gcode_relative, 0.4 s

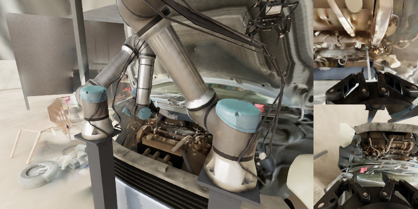R 372 -362 427, 48 -1 -88, 0 100 -1, 88. L 552 281 -41, 75 0 -67, 0 100 0, 35. Camera -471 -297 346, 84 47 -26, 49 -87 0

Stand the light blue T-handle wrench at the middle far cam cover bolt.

T2 G91 G1 X4.2 Y0.2 Z-4.1 A-0.1 B-0.2 C0.0 S34.9
